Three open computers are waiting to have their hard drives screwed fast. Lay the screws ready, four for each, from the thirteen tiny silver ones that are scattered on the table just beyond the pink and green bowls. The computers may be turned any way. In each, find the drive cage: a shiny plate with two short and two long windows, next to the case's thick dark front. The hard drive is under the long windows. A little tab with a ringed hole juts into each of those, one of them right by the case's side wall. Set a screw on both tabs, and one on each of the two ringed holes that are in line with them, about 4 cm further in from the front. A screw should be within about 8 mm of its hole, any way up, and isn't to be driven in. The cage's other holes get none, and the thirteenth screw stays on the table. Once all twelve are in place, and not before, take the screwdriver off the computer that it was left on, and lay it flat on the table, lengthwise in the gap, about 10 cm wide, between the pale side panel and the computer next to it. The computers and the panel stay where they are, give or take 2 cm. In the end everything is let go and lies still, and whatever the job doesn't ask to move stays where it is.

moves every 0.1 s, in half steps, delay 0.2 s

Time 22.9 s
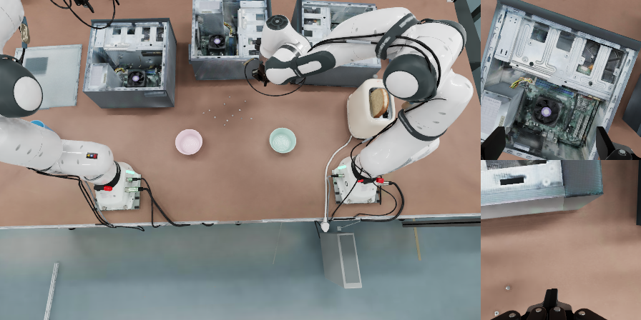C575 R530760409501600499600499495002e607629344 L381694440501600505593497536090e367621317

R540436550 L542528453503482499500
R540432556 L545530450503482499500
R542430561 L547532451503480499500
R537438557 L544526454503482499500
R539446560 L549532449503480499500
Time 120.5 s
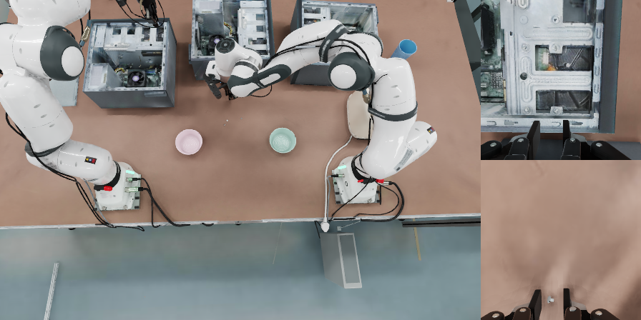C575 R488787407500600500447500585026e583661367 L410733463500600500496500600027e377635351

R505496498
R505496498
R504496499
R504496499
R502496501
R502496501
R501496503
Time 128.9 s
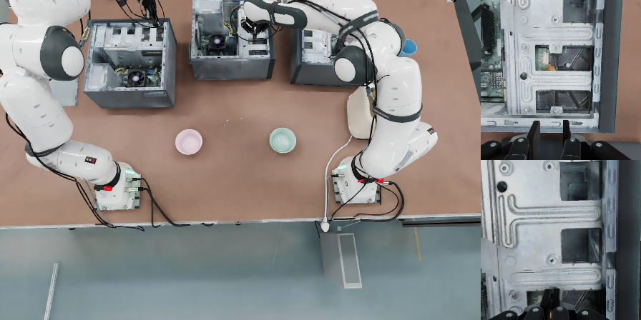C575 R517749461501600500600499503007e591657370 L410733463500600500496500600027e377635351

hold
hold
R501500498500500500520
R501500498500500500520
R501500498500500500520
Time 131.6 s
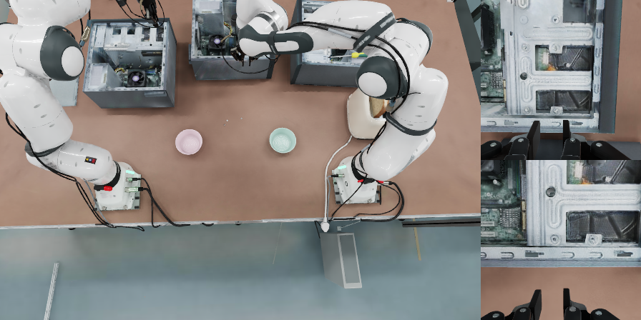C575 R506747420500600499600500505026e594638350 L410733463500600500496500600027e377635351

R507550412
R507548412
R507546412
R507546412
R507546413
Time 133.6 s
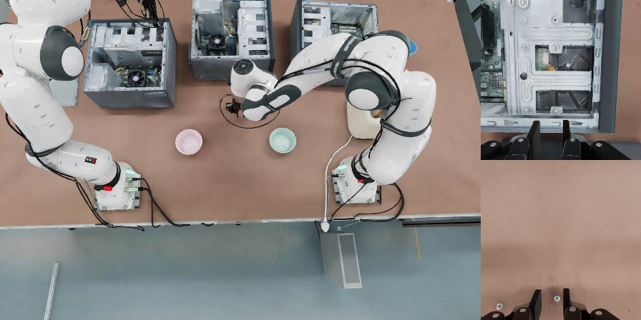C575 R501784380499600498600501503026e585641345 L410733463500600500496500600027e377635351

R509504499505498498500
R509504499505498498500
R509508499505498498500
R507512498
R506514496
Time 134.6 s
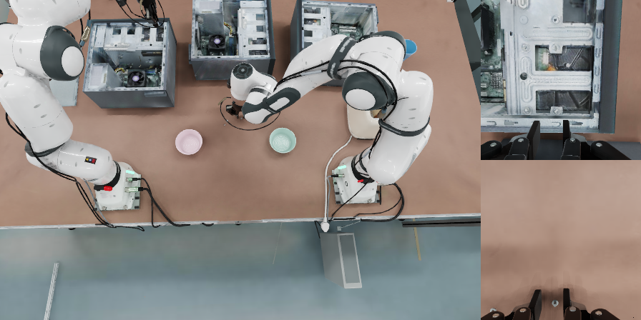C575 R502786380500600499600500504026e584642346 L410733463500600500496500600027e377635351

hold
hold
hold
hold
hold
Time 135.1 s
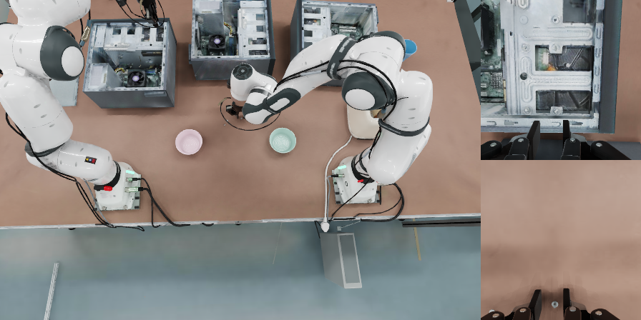C575 R502787380501600500600499504026e584642346 L410733463500600500496500600027e377635351

hold
hold
hold
R502496501
hold
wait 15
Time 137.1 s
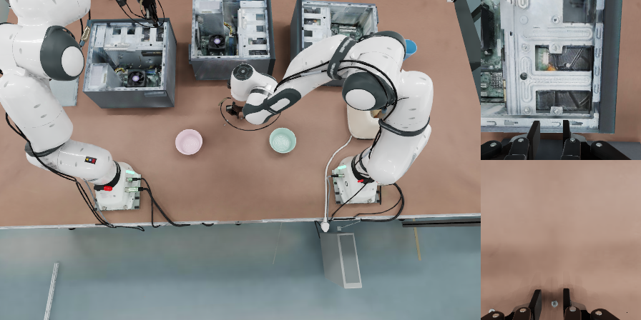C575 R502786380501600500600499504026e584642346 L410733463500600500496500600027e377635351

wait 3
R500500500500500500474
R500500500500500500474
R500500500500500500476
R500500500500500500491
hold
hold
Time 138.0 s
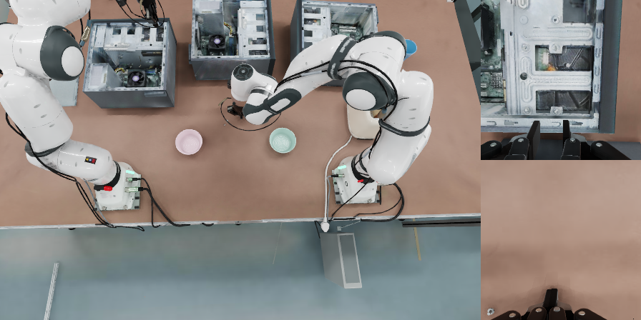C575 R502786380501600500600499504002e584642346 L410733463500600500496500600027e377635351

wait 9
R500474506
R501448511
R503418541
R504398567
R503388588
R498390599
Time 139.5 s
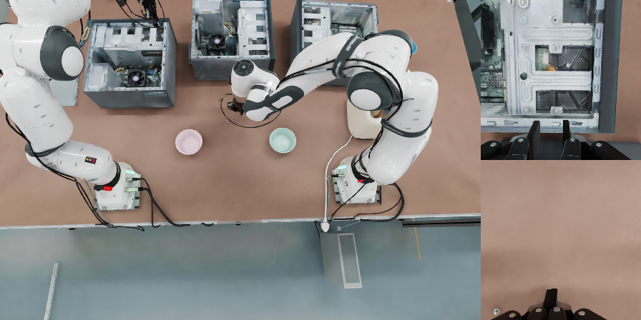C575 R504778385501600502600499503002e588639345 L410733463500600500496500600027e377635351

R491396599493500502498
R487404599490498503498
R483406598490498503498
R481408597490498503498
R479412598492498504498
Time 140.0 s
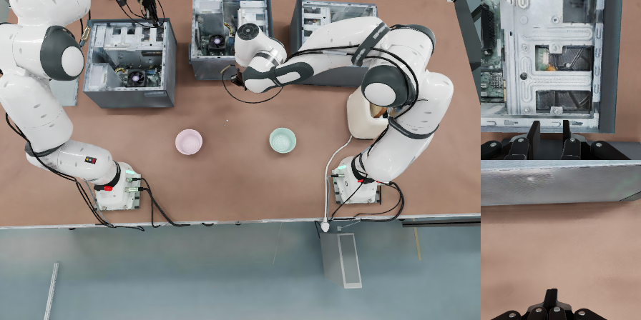C575 R507759404502600504600498502002e594635344 L410733463500600500496500600027e377635351

R477416598492498506498
R476440593490498505498
R474464588490496505498
R469488589490496505498
R467504590490496505498
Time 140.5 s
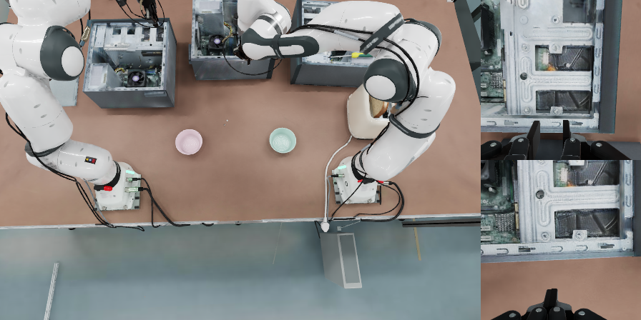C575 R510740423503600505600497502002e597635348 L410733463500600500496500600027e377635351

R467520590490496505498
R466530586490496505498
R466530562490496505498
R465544539490496505498
R466552520492496506498
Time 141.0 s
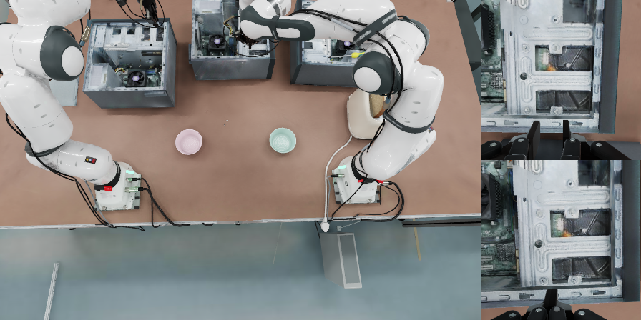C575 R511738439503600504600497502002e594641355 L410733463500600500496500600027e377635351

R467554510492496506498
R468552508494496506498
R467542510494496506498
R470532509495496507498
R470524509495496507498
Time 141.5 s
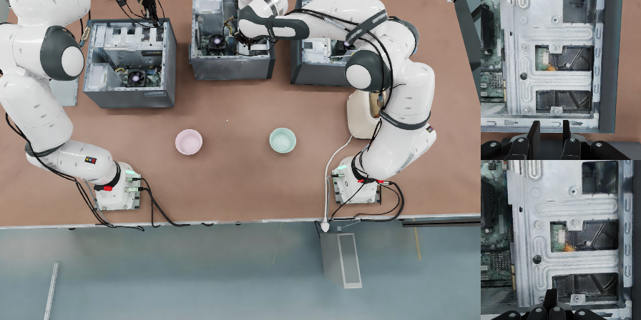C575 R510745442503600502600497502002e592646359 L410733463500600500496500600027e377635351

R470518509495496507498
R470518507495496507498
R472520503495496507498
R472522497495496507498
R473522493496496505498
R475520487496498505498
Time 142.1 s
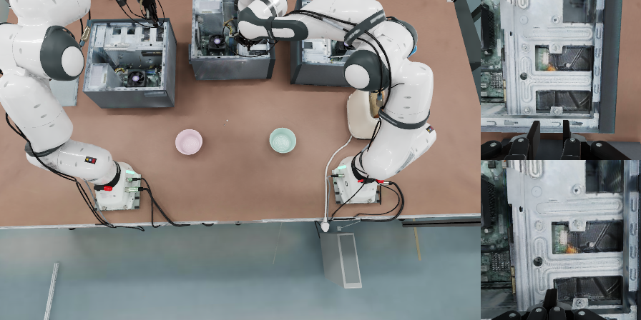C575 R510746442503600502600497502002e591646360 L410733463500600500496500600027e377635351

R477518481496498505498
R479518480496498505498
R481516483496498505498
R484514486496500505498
R485512488
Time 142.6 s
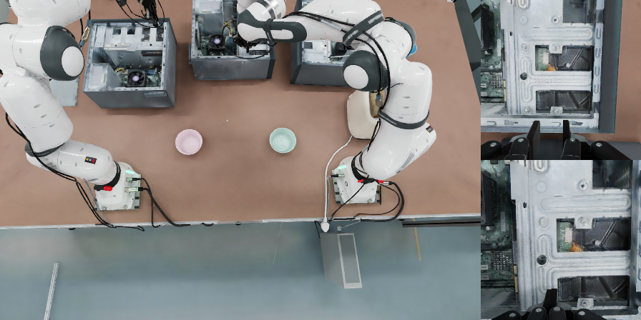C575 R508748441502600502600498503002e591647360 L410733463500600500496500600027e377635351

R485510488
R485510488
R489510490
R491508495
R496504499
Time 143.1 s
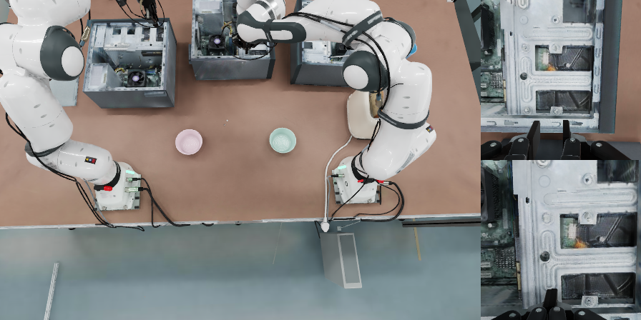C575 R507748440501600500600499502002e591647360 L410733463500600500496500600027e377635351

R497502501
hold
hold
hold
hold
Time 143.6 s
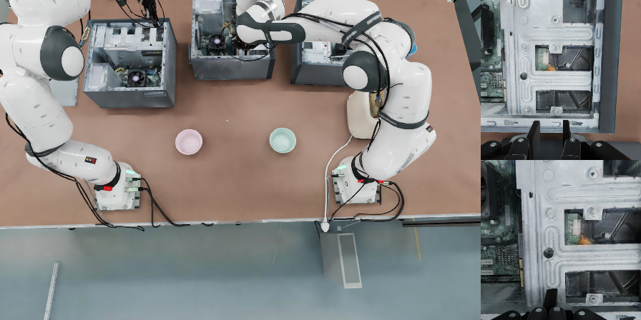C575 R507749439500600500600500503002e591647360 L410733463500600500496500600027e377635351

R499500502500500500524
R499500502500500500524
R499500502500500500524
R499500502500500500512
hold
hold
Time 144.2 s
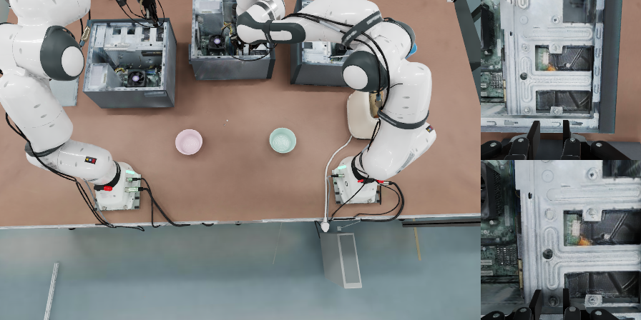C575 R507749439500600500600500503026e591647360 L410733463500600500496500600027e377635351

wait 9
R498472499
R499446497
R493436472
R490436444
R488458418
R488480401
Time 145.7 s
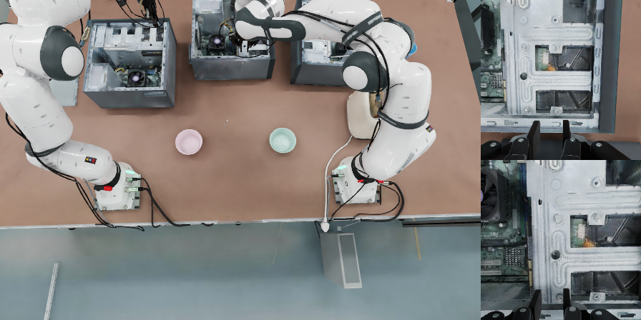C575 R504744440499600501600501503026e590647359 L410733463500600500496500600027e377635351

R492506394
R497522391
R501532399
R503538406
R506542409
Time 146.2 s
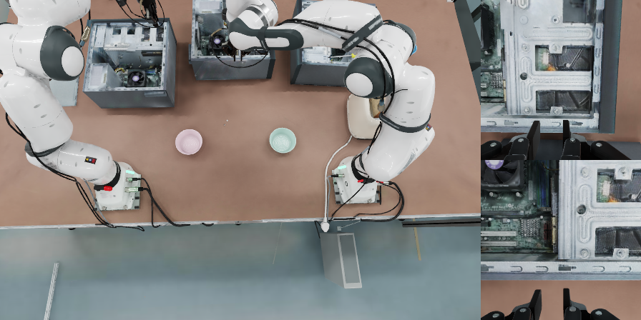C575 R497744424499600499600501505026e589643353 L410733463500600500496500600027e377635351

R505544411
R505544413
R505542413
R504540415
R504540415
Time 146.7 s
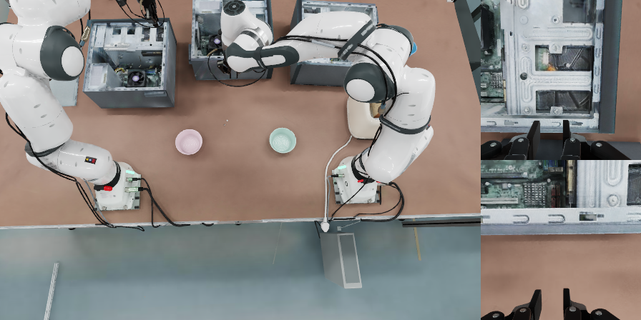C575 R492755410499600498600501504026e587642350 L410733463500600500496500600027e377635351

R503542417
R503544418
R502546420506500496500
R500548422506500496500
R496552425506500496500
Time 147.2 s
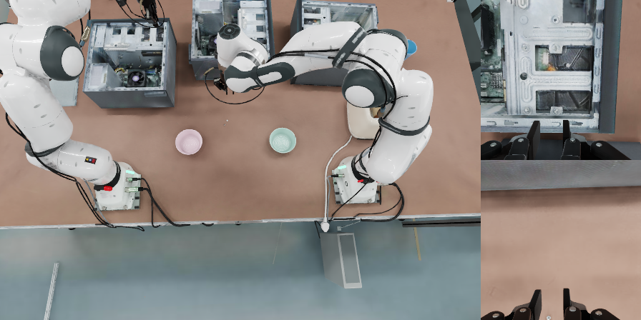C575 R489764395499600497600501504026e584643347 L410733463500600500496500600027e377635351

R496556427505500498500
R496558431505500498500
R498556440507500498500
R503544454507500498500
R507540468507500498500
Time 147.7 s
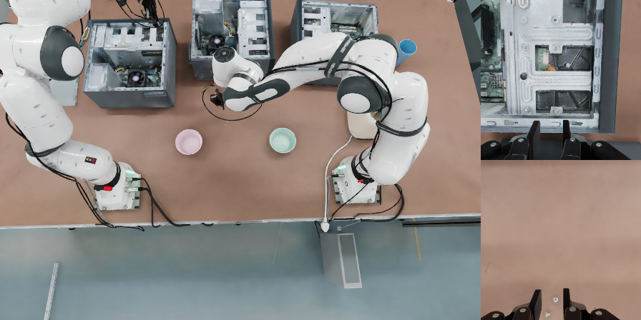C575 R485774382499600497600501504026e580645345 L410733463500600500496500600027e377635351

R511536481505500498500
R515534488505500498500
R515532493505502498500
R513526492507502498500
R513522494507500498500
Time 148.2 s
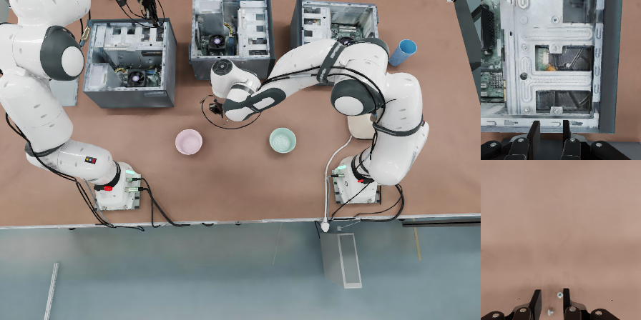C575 R484781378499600497600501504026e577648345 L410733463500600500496500600027e377635351

R513516494507500498500
R515508494507500498500
R514504496507500498500
R515500499507500498500
R515500499505500498500
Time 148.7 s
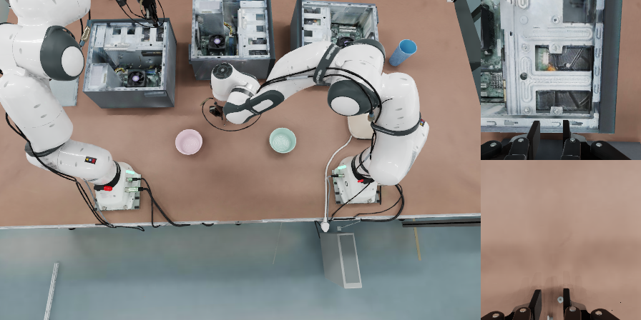C575 R483784377499600497600501504026e576649346 L410733463500600500496500600027e377635351

R515504499505500498500
R514508496
R512510496
R510512495
R508508496
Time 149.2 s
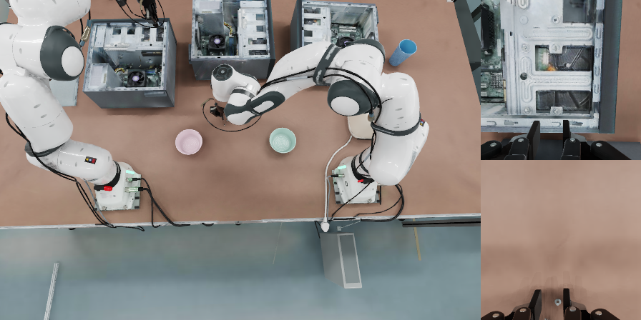C575 R485785377500600499600500504026e576649346 L410733463500600500496500600027e377635351

R507506498
R504504499
R504502499
R504502499
R505500498
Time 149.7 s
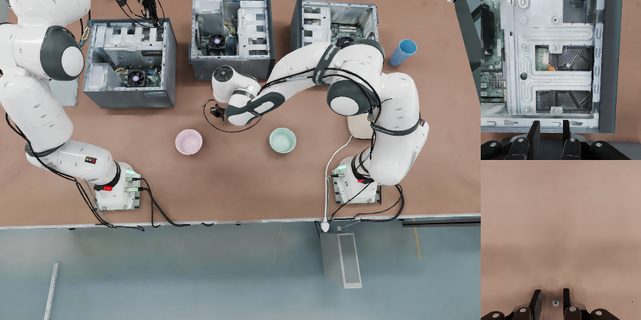C575 R485786377500600499600500504026e576649346 L410733463500600500496500600027e377635351

R505500498
hold
hold
R501496498
R500496500
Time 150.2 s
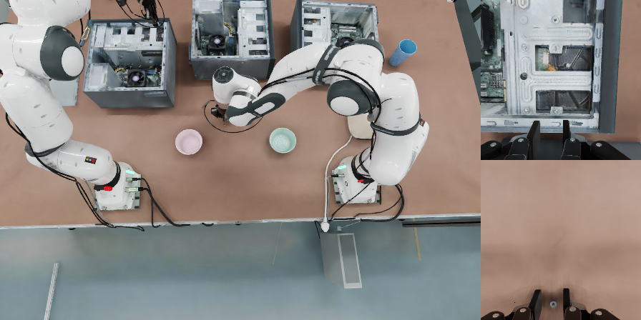C575 R485787377500600500600500504026e576649346 L410733463500600500496500600027e377635351

R500496500
R501496498
R501496498
R500496500
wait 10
R503500499501500498474
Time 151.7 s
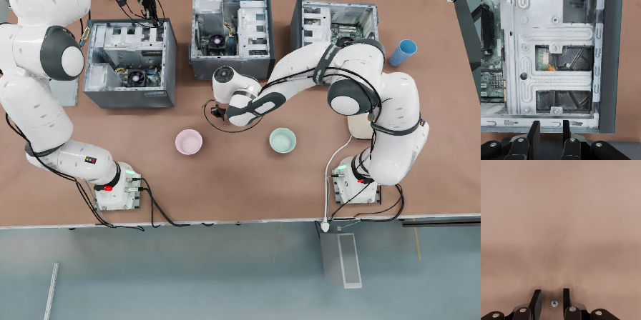C575 R485786377500600500600500504026e576649346 L410733463500600500496500600027e377635351

R503500499501500498474
R503500499501500498475
R503500499501500498491
hold
hold
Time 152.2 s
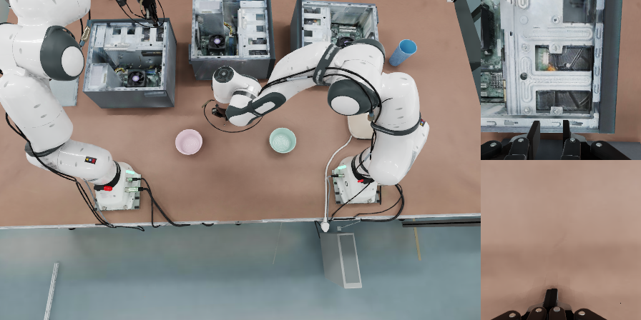C575 R485786377500600500600500504002e576649346 L410733463500600500496500600027e377635351

hold
R502474505
R505448510
R519420543
R533402571
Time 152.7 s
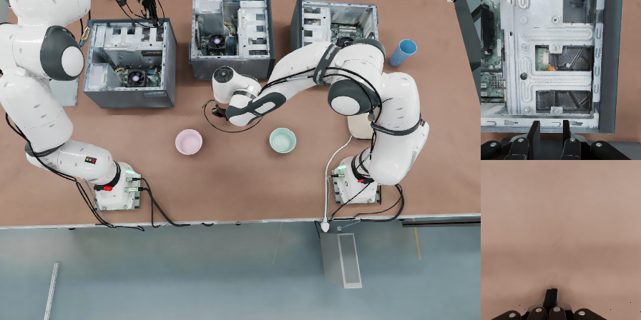C575 R486785377501600500600499504002e578648346 L410733463500600500496500600027e377635351

R548396595
R554400606
R553406603494498504498
R549410597492498506498
R542412593492498506498
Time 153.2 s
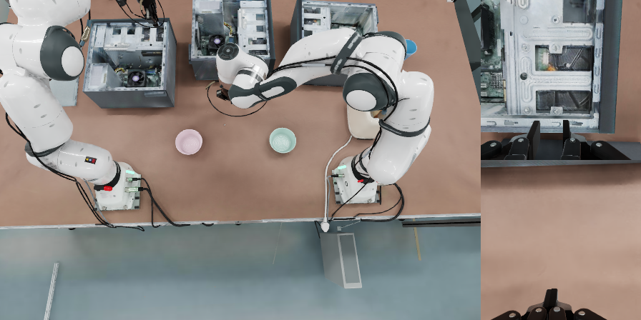C575 R494766395503600504600497503002e586641345 L410733463500600500496500600027e377635351

R538410593492498506498
R532410596492498506498
R529410599492498506498
R524426595492498506498
R519440587491496507498
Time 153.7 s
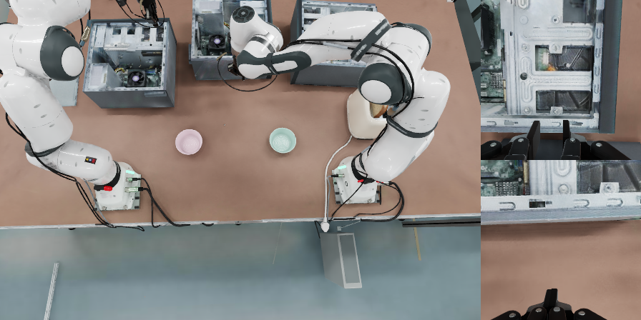C575 R506749414503600503600496502002e594636347 L410733463500600500496500600027e377635351

R514462581491496507498
R513478579493496508498
R512488580493496508498
R509496584491496507498
R507510585491496507498
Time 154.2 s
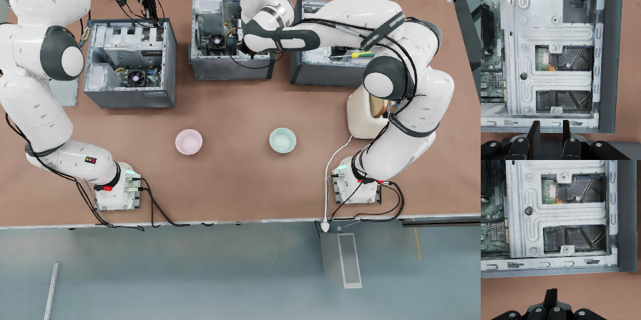C575 R515739430504600504600496502002e597636350 L410733463500600500496500600027e377635351

R502522585490496509498
R490528564490496509498
R481542542490496509498
R473550524493496508498
R469552515493496508498
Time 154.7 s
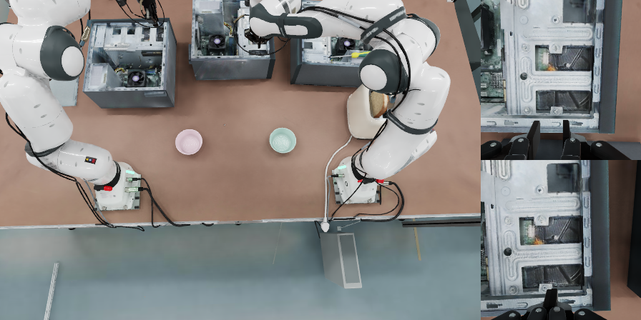C575 R521740442504600503600496502002e598639354 L410733463500600500496500600027e377635351

R469550517495496509498
R469542517497496509498
R471530517497496509498
R471520515497496509498
R473514516497496509498
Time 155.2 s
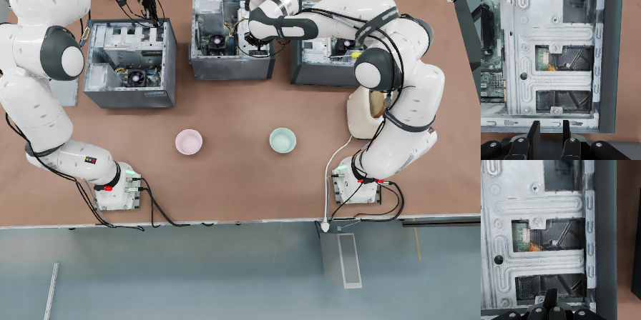C575 R521746442505600501600495502002e596641357 L410733463500600500496500600027e377635351

R473512516497496509498
R473514510497496509498
R473516505497496509498
R477518500497496509498
R479518495497498508498
R481518489497498508498
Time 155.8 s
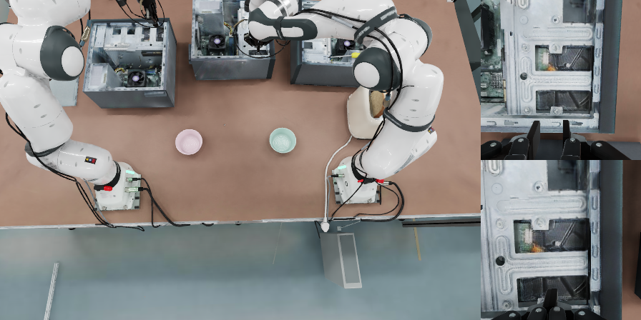C575 R520747442503600501600497502002e596641357 L410733463500600500496500600027e377635351

R484518486497498508498
R485516488498498506498
R488514492498498506498
R489510494498500506498
R489508496498500506498
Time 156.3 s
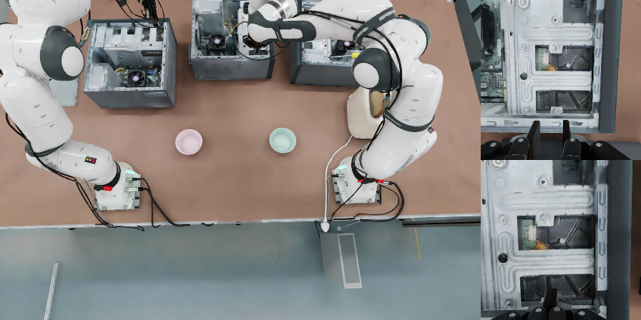C575 R519748441503600501600497503002e596642357 L410733463500600500496500600027e377635351

R491508497498500506498
R491506497498500506498
R492506497
R494506498
R498504499
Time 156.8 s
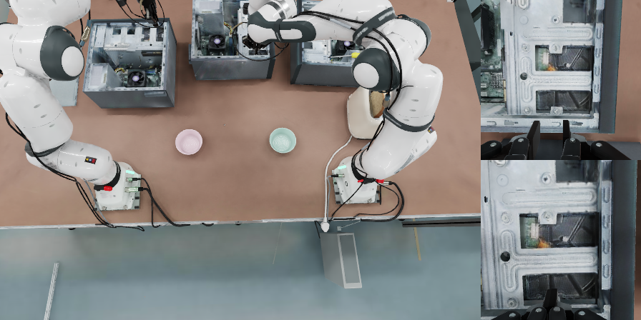C575 R518749440501600500600499503002e596642357 L410733463500600500496500600027e377635351

hold
hold
hold
hold
R499500502500500500524
